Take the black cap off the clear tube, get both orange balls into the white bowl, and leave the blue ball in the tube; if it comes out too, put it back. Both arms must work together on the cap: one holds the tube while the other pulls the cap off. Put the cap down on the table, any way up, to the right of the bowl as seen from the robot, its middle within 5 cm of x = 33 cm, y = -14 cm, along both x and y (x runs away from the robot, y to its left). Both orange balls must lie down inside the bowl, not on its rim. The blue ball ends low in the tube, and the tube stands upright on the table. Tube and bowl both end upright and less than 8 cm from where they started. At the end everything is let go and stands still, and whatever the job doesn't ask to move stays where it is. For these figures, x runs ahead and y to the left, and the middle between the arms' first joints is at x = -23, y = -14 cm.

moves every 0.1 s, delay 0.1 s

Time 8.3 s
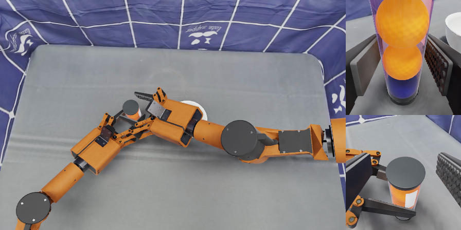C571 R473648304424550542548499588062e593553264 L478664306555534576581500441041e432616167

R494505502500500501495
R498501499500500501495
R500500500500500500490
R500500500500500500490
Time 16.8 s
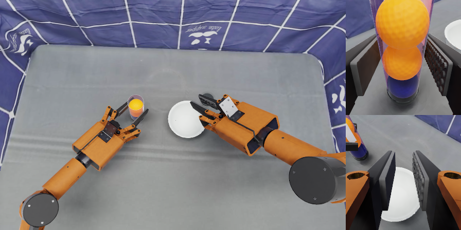C571 R517639304450564558575499566017e590516269 L484656310553534577577519439041e437616168

L504496503e496501503
hold
hold
hold
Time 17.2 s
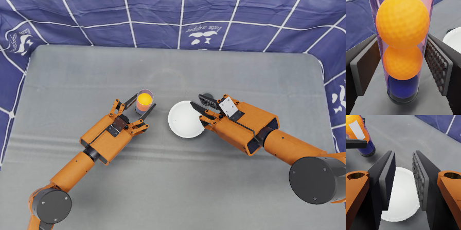C571 R517639304450564558575499566017e590516269 L486654311554534577576521438041e438617170

hold
L500502502501500502490e500500501
L502507506505502508490e499500504
L504511511511504517490e497501508
L507513515516505524490e496501511
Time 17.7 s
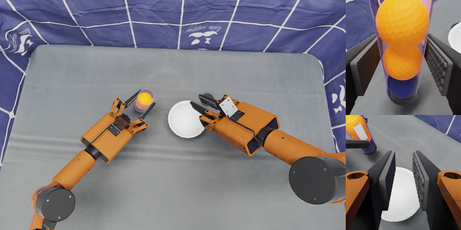C571 R517639304450564558575499566017e590516269 L486657314551535579570536439041e438617172

L510512517520508529490e495501514
L513510516522510532490e494501516
L516506515524511533490e494501517
L520501512525512532490e495500516
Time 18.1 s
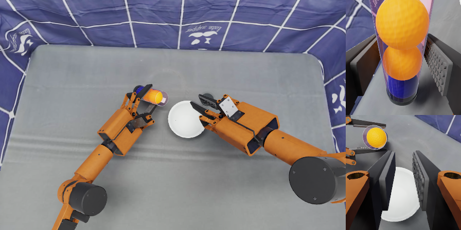C571 R517639304450564558575499566017e590516269 L492662321546532583531582451041e436617178

L521497508524511529490e495500515
L521496504521510524490e495500513
L518496502517509519490e496500510
L511497501510505511490e498500506
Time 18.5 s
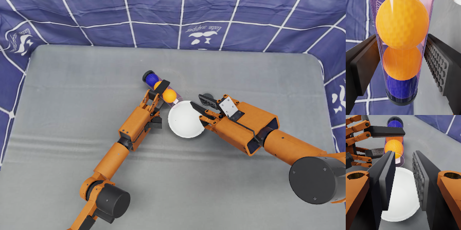C571 R517639304450564558575499566017e590516269 L500660323549524584491597478041e434617183

L504498500504502504490e500500501
hold
hold
hold
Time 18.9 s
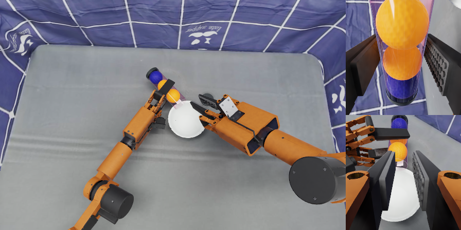C571 R517639304450564558575499566017e590516269 L501660323549522584487597481041e433617184

hold
R497505501501500501500e501509501
R490521502501502502500e499531500
R485539502502504503500e497554497
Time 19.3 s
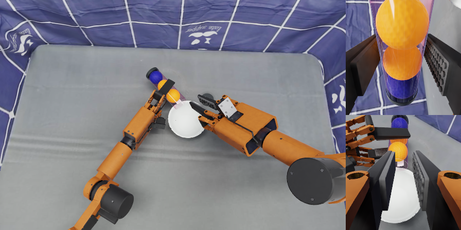C571 R516642304450563559576499566017e590521269 L501660323549522584487597482041e433617184

R486551498502506503500e496569492
R491555494502507502500e496570486
R495548491501506501500e496559483
R498532491500504501500e497537487
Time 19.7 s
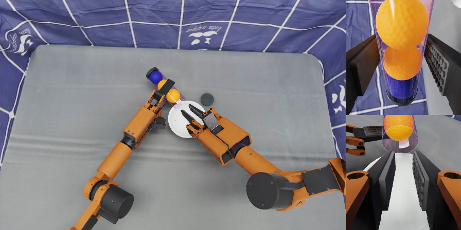C571 R512665303454559566582500558017e589546265 L501660323549522584487597482041e433617184

R500513495e498515494
R500502498
hold
hold
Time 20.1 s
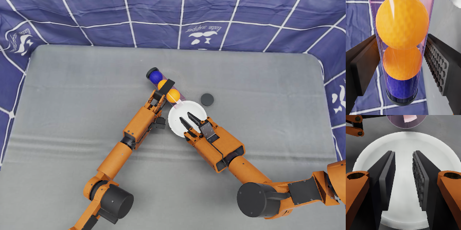C571 R512668302454559567583500556017e589553263 L501660323549522584487597482041e434617184

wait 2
L500500500510504516490
L500500500520508533490
Re509507500 L500500500512505520490
Re509507500 L500500500502501503490
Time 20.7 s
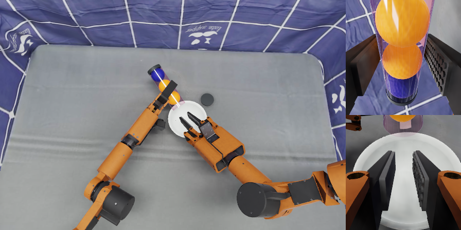C571 R510667303454558567582500557017e589554263 L502660323549523584458591500041e434617184

hold
hold
L500500500491496486490
L500500500483493472490
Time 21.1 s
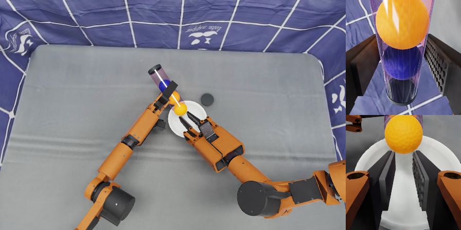C571 R511667303454559567583500556017e591555263 L501660323549523584467594494041e434617184

R500500500500500500529e511509499 L500501500490496483490
R500501500500500500529e511508499 L500500500498499497490
R502501501500501500520
hold
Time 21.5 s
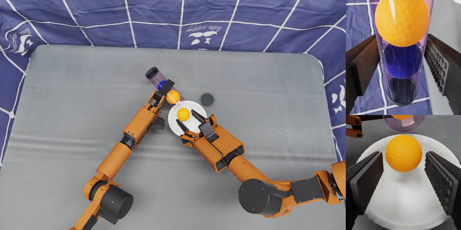C571 R512667303454559567583500556045e593556263 L501660323549523584482597484041e433617184

hold
hold
hold
hold
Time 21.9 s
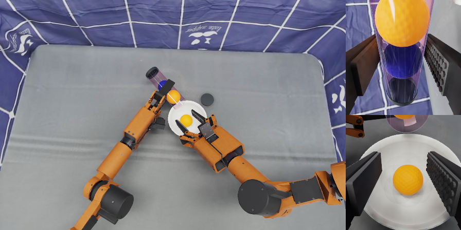C571 R511667302454559567583500556045e593556263 L501660323549523584482597484041e434617184

hold
hold
hold
R500500500500500500472
R499500500500500500472
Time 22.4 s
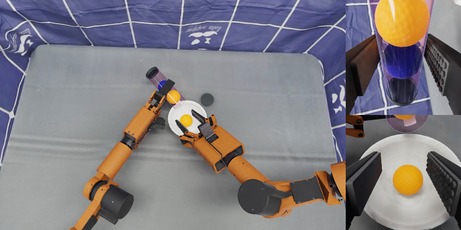C571 R511667302454559567583500556036e593556263 L501660323549523584482597484041e434617184

R500500500500500500481
hold
hold
hold
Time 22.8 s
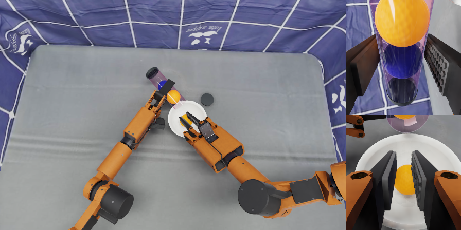C571 R511667302454559567583500556015e593556263 L501660323549523584482597484041e434617184

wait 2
L500500500509504515490
L500500500518508529490
Re509507499 L500500500510505517490
Re509507499
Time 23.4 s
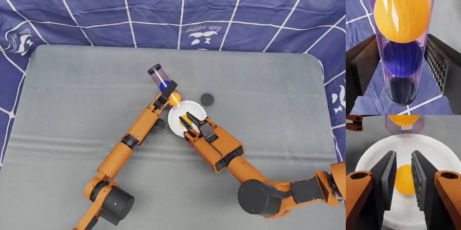C571 R511667303454558567583499556015e593557263 L502660323550523584457591500041e434617184

hold
hold
L500500500492496486490
L500500500483492472490
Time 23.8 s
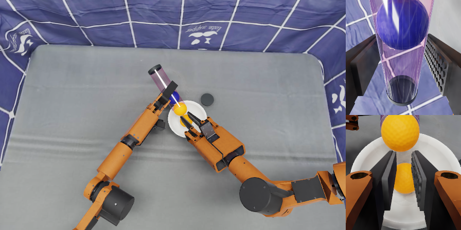C571 R512667303455559567583500556015e595558263 L501660323549523584466594494041e434617184

R499500500500500500531e510507499 L500500500490495483490
R500500500500500500531e510507499 L500500500498499497490
R501501500500500500521
hold
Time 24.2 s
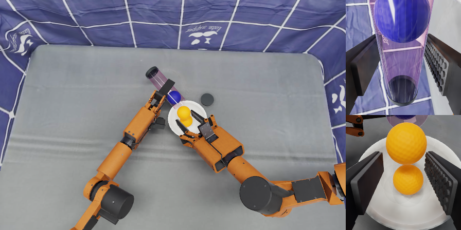C571 R511667302455559567583500556045e597559263 L501660323549522584481597485041e434617184

hold
hold
hold
hold
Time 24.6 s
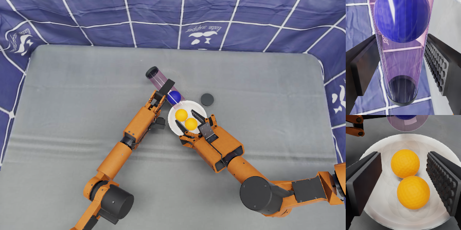C571 R511667302454558567583500556045e597560263 L501660323549522584481597485041e434617184

hold
hold
hold
L499500500499499498490e499500499
L493501499494497493490e500500496
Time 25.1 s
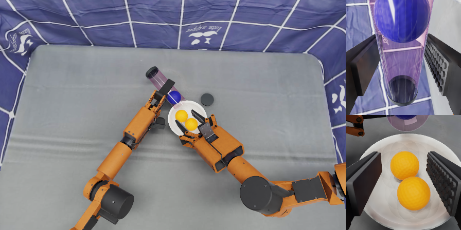C571 R511667302454558567583500556045e597560262 L501660323549522584482597485041e434617184

L486502498489493486490e502500491
L481504496485490480490e504500487
L478504493481488475490e504500484
L477503491478487471490e505500481
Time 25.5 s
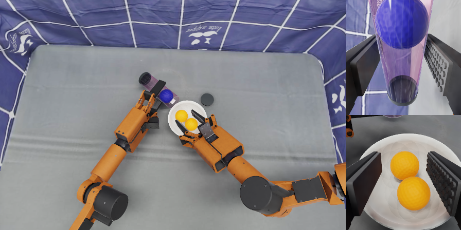C571 R511667302454558567583500556045e597560262 L493661322545527585516591462041e435617178

L477502487478487469490e505499480
L478499484478486467490e506499478
L480497482479487467490e506498478
L483495481481488468490e506498479
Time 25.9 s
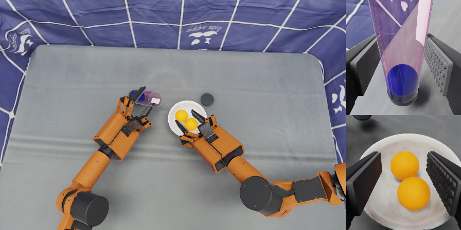C571 R511667302454558567583500556045e597560262 L483660315542534584564555446041e438617170

L486492480482489469490e506497480
L489490482485491473490e506497482
L492490485488493478490e505497486
L495492488492495484490e503498490
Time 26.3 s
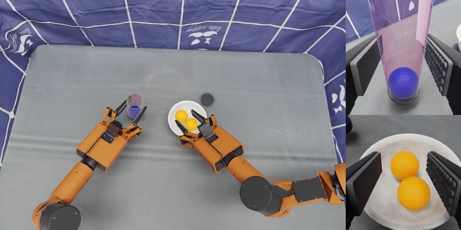C571 R511667302454558567583500556045e597560262 L478657308544535583586509450041e440616163

L498494493496498491490e502499494
L500497497498500497490e501500498
L501498500
hold
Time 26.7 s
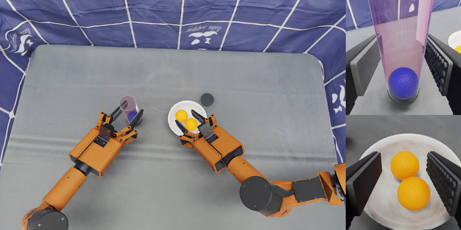C571 R511667302454558567583500556045e597560262 L477656306545535582588501452041e441615161

hold
hold
hold
L501505499
L501510499
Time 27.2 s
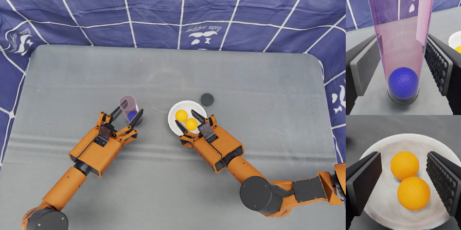C571 R511667302454558567583500556045e598560262 L477656306545535582588500452041e440615161

L500511500
Re514510498 L500511500e482501502
Re517513497 L500512500501500499490e480501503
R502501500 L500512500
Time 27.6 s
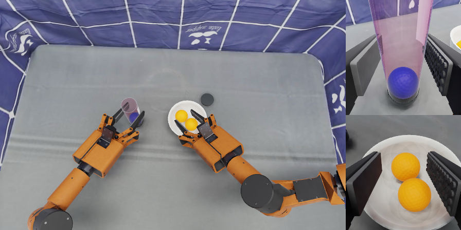C571 R511667302454559567582499557045e599562262 L477661306545534582588500452041e436616162

L500508500
L500506500
Re512510497 L500503500
Re511508497
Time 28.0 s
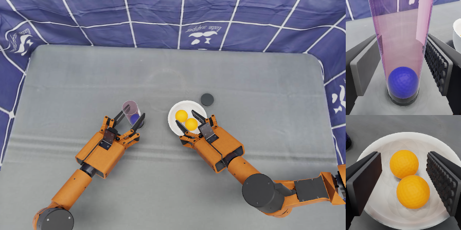C571 R511667302454558567582499557045e601563262 L477664306545534582588500452041e432616163

L500500500500500500525
L500500500500500500525
L500500500500500500521
L500500500500500500505
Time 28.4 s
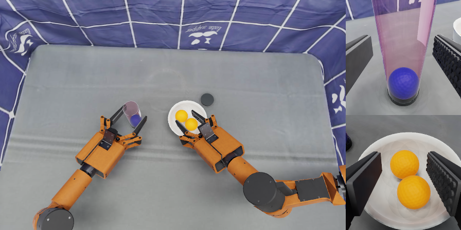C571 R511667302455559567583500556045e602564261 L477664306545534582588500452062e432616163

hold
hold
hold
R501488500496505498500 L497492494
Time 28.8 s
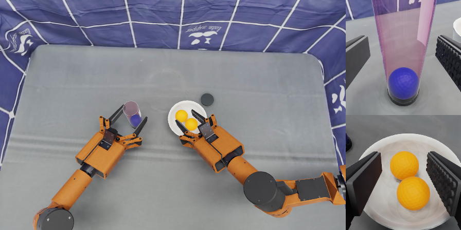C571 R511667302454558567583500556045e602562262 L477664306545534582588500452064e432616161

R501475500492509495500 L493485487
R503469496491510495527 L488479480
R507468490491511496527e500479508 L486473476
R508468489490511496519e503484506 L486471474
